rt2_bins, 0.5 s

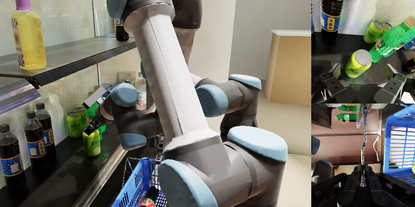R 299 -102 22, -1 99 -11, 0 -11 -99, 6. L 539 -58 169, 64 -47 -61, -28 -88 38, 85. Camera 77 765 584, 25 -91 -34, -97 -26 0

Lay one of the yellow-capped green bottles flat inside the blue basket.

0 128 128 128 128 128 128 255 137 107 128 141 107 101 0
